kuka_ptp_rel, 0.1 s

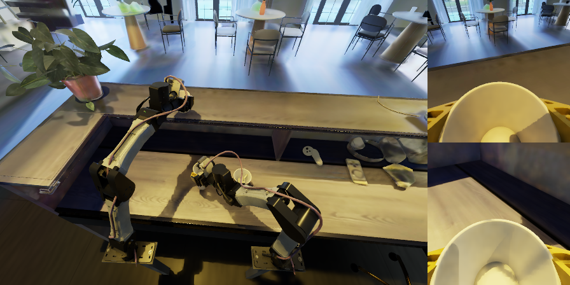R joints 47 96 45 33 1 -4, 327 38 147, 66 69 -31, 74 -67 8, 67. L joints -19 113 124 -24 0 0, 556 119 400, 92 -31 -24, -32 -95 0, 68. Camera -125 -44 857, 66 2 -75, 4 -100 1

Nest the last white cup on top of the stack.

R: PTP_REL {A1 0.00, A2 0.29, A3 -0.38, A4 0.04, A5 0.00, A6 -0.01}
R: GRIP(62.5)
L: PTP_REL {A1 -0.07, A2 0.06, A3 0.07, A4 -0.02, A5 -0.07, A6 -0.02}
L: GRIP(62.8)
